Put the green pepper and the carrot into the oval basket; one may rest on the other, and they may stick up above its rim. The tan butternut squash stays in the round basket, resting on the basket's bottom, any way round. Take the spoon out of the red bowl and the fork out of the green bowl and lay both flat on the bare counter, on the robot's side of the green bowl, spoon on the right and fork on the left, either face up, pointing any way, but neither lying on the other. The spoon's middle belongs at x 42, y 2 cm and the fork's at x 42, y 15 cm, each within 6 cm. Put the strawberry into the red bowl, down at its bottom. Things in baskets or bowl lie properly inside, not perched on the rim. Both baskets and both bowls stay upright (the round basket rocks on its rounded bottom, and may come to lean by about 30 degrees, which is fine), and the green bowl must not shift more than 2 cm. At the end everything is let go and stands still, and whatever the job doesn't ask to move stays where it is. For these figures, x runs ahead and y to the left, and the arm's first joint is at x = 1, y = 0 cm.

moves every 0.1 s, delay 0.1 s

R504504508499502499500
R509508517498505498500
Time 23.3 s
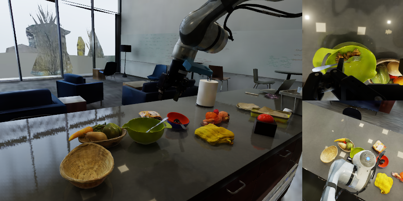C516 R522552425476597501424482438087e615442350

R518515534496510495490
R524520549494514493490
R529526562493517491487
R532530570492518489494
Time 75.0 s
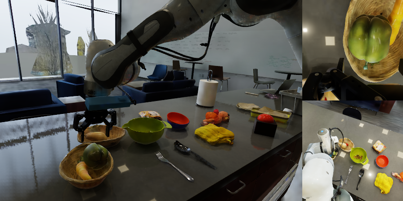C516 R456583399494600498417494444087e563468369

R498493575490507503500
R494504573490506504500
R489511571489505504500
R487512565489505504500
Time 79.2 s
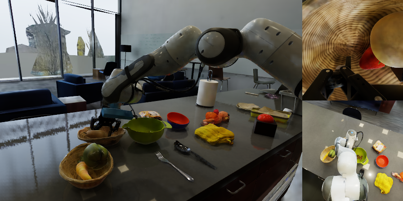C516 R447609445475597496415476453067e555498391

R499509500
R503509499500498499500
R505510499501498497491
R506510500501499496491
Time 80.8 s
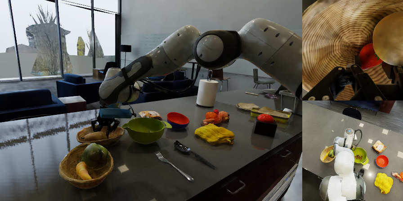C516 R448609446481598500415483451041e553498388

R506511501499500496490
R506511501499501496490
R506511501499501496490
R506511501499501496490
R506512501499500496490
R506512501499500496490
R506512501499500496490
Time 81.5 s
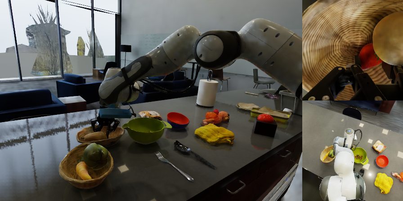C516 R448609446482598500414484451041e553499388

R506511501499500497490
R506499503499500497490
R506486505499500497490
R505474508499500497490
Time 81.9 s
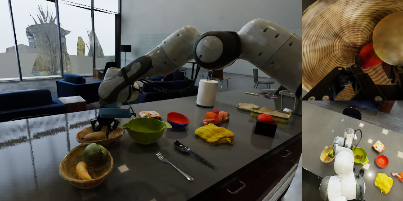C516 R448609446482598500414484451040e553499388

R503463509
R503453508499500498463
R504449507499500498470
R508443506498500499474
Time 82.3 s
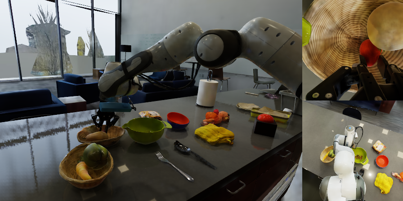C516 R448602449483599500414486451025e554497388

R513438506498500499475
R515441505498500499475
R517447503
R515463499
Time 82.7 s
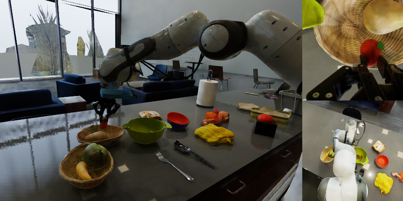C516 R449587452483599501414486451025e556491388

R513478495
R511489494
R509494493
R508494494
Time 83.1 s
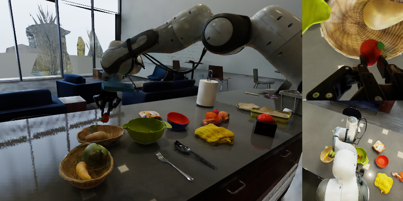C516 R450581453483599501413486452024e558488388

R507492494
R507491495
R507491495
R507491495
R507491495
R507491495
R506491495
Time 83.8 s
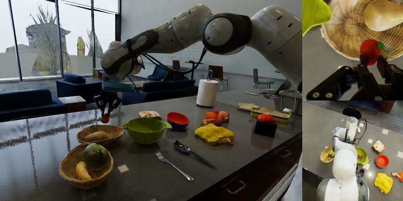C516 R451581453484599500413486452024e558487388

R505493496
R504496497
R503499498
R502500499
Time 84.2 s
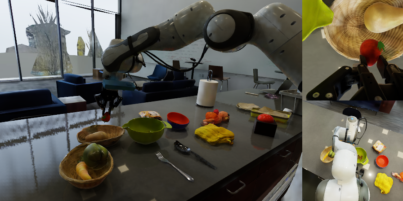C516 R452579452485599500413486452024e558486387

hold
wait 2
R510500505
R521501510500499499490
R540502520
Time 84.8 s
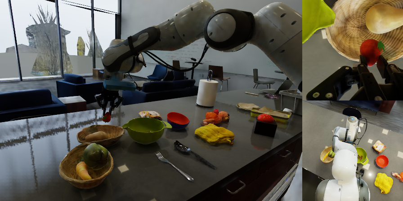C516 R453580452485599499413487452024e559485387

R555502529500499498490
R568501536500500498490
R575501539501500498490
R577501539501500498490
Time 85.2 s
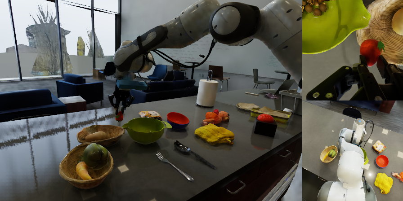C516 R469581461489599498413490452024e565480390

R577502537
R576502536502499499490
R575502537502499499490
R574502537502500499490
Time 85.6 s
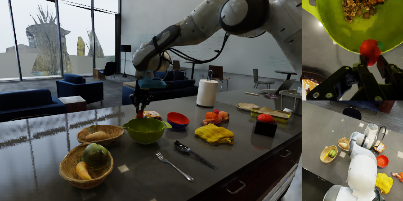C516 R494582473494600498413493452024e574473393

R573501538502500499490
R572501540
R571501541503499499490
R571503542503499499490
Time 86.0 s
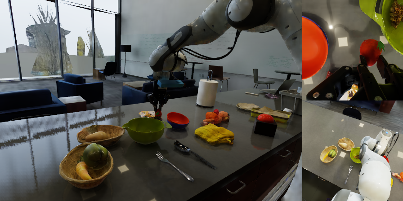C516 R519583485497600497412496452024e581469395

R570505542503499499490
R560514539503499499490
R552522537503499499490
R531536530503499500490
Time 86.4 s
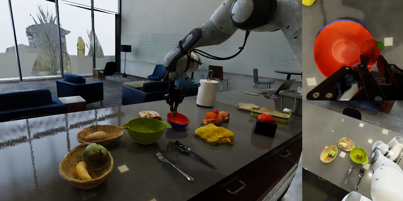C516 R539584494500600497412498452024e587468398

R515548525503499500490
R501551520503499500490
R494549518503499501490
R491540517504499501490
